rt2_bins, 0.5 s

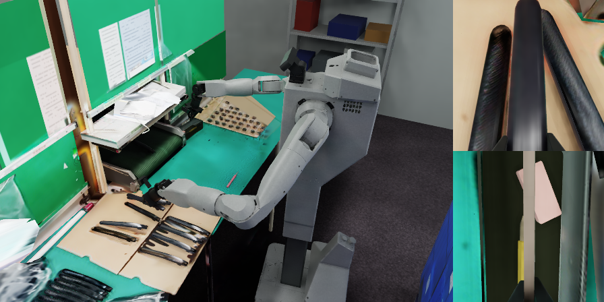R 759 -382 101, 26 14 -95, 92 -33 21, 5. L 723 346 57, 68 -21 -70, -29 -96 0, 23. Base. Camera -54 1630 1338, 23 -79 -56, -96 -28 0

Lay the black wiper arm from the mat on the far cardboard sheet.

0 128 128 128 128 128 128 255 168 170 127 128 128 144 255 128 128 128
